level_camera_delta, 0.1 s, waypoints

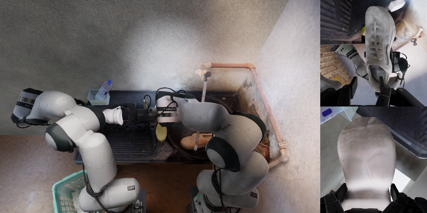R -242 897 518, -100 8 1, 4 56 -83, 86. L -374 867 506, 97 16 -20, 26 -57 78, 47. Camera 1102, -1 84 55, 100 1 0

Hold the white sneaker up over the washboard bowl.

R500500501500501500460 L498518490498488480502
